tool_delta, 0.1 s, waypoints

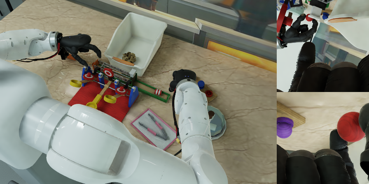R 148 894 675, -42 86 29, -51 4 -86, 27, tips -27 -124 195, -20 -163 189, -18 -125 116, -7 -127 104, 11 -118 94. L -188 828 760, 57 48 -66, 82 -26 51, 51, tips -24 122 213, -18 178 196, -20 130 109, -8 128 98, 9 125 91. Camera 964, 0 81 59, 100 0 0

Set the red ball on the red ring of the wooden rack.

R542483476502503501490t500500500i500500500 L500500500500499500502t502501500i501498499
